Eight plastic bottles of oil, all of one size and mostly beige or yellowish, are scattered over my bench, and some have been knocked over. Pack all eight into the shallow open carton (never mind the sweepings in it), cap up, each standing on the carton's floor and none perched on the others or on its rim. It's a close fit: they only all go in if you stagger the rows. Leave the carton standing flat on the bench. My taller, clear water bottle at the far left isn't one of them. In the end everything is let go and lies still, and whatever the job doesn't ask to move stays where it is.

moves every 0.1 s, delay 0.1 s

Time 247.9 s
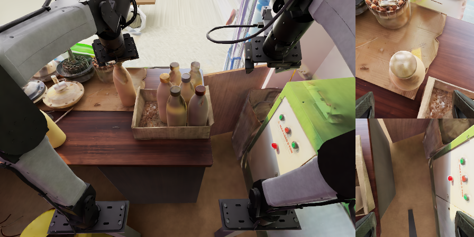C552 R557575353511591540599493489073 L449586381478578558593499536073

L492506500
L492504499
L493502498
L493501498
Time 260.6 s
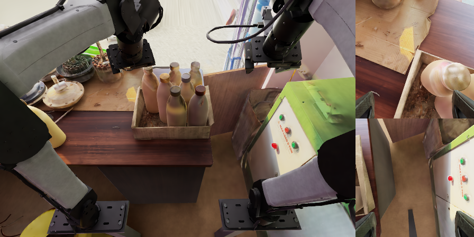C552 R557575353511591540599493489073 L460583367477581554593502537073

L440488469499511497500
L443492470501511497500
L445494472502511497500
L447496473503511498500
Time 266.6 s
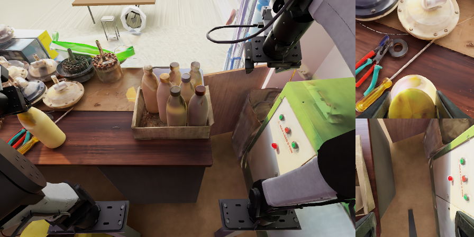C552 R557575353511591540599493489073 L382597339477577559593499537041

L507456502500497501490
L524446508503499504490
L537438513506501506490
L553442513507504505490
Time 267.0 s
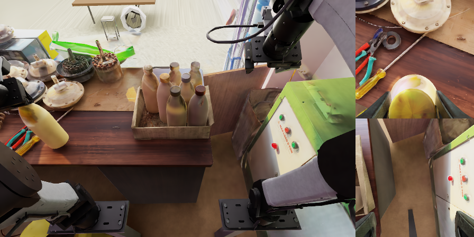C552 R557575353511591540599493489073 L389591339481582554593498537041

L557442512508504505490
L559447512509504505490
L559451511509504503490
L558457511508504502490
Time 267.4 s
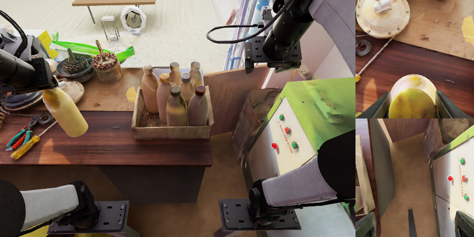C552 R557575353511591540599493489073 L412581345486582556597500524041

L557460512507504501490
L558463512507504501490
L559466513507504500490
L561469512508504500490
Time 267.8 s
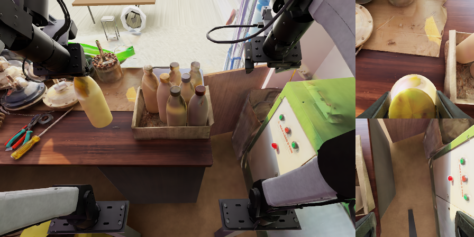C552 R557575353511591540599493489073 L436574349494582558600500510041

L561470511508504499490
L557475510508503499490
L552478509508503499490
L543486509507502499490
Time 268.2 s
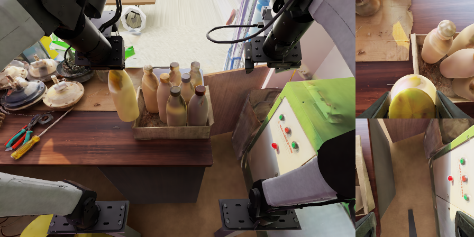C552 R557575353511591540599493489073 L459572352501581559600501497041

L537492509507502498490
L522498507507500498490
L510503503506500499490
L499506501504499500490
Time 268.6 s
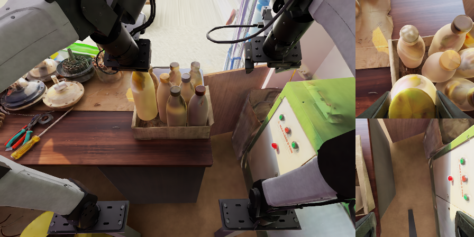C552 R557575353511591540599493489073 L472575354504580560600501492041

L497500500504499500490
L497489501505499499490
L496483501506499498490
L497482501506499498490
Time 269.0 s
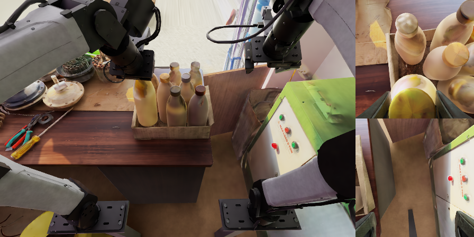C552 R557575353511591540599493489073 L473581354503581558600503491041

L497482501506499498490
L497482501506499498490
L497482501506499498490
L497483501506499498490
L498486501505499498490
L499490502503500499490
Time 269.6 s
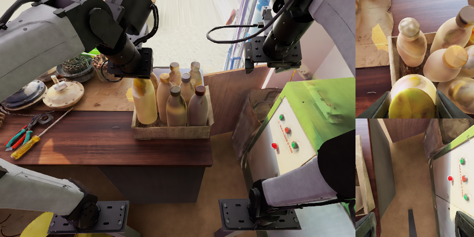C552 R557575353511591540599493489073 L472578354503579561600502492041

L500494502
L501495502
L501497501
hold
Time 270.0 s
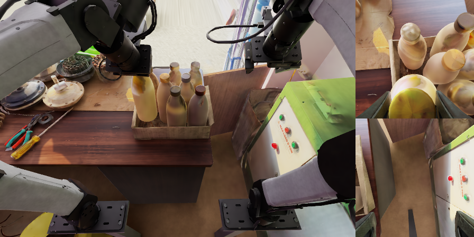C552 R557575353511591540599493489073 L472576354503578562600502493041

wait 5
L501503500
L502505500500499499490
L502510499
L502517497500501499490
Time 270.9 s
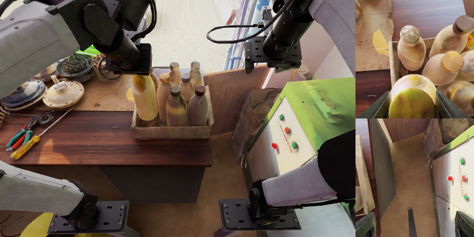C552 R557575353511591540599493489073 L472576355504577563600501493041

L500527495
L498531493
L498532494497500501490
L498533494497500501490
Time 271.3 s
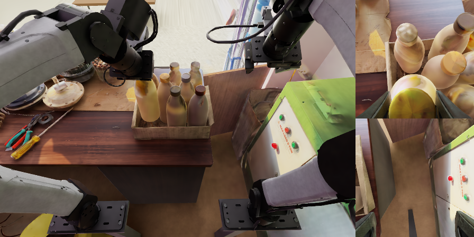C552 R557575353511591540599493489073 L473581355505576565600500492041

L499533494
L498533493
L498530493
L498527493
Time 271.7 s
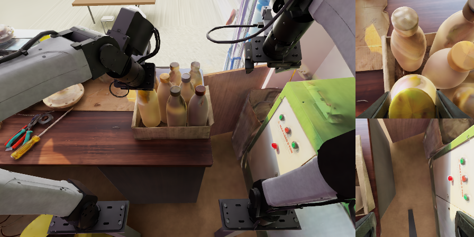C552 R557575353511591540599493489073 L473591355505577564600500492041

L498521493
L498517493
L498512493
L498510494
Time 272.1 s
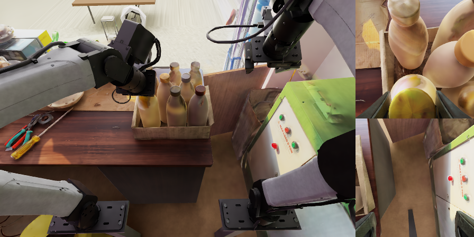C552 R557575353511591540599493489073 L473594355504577564600501492041

L498509494
L498509494
L498509494
L499509494
L499507495
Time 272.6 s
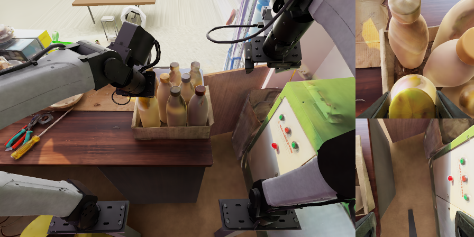C552 R557575353511591540599493489073 L473595355504577564600501492041

L500504497
L500503498
L501502499
L501502499
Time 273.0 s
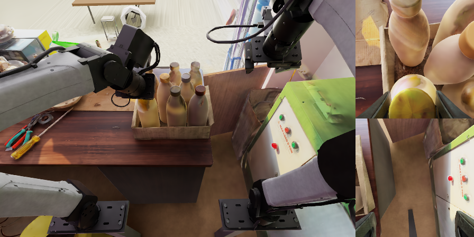C552 R557575353511591540599493489073 L472596354504577563600501492041

L501502499
L501502499
L501502499
L500502499
L500502500
L500502500
hold
L500502500
L500502500
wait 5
L500502500500500501519
L500501500500500501519
L500501500500500501517
hold
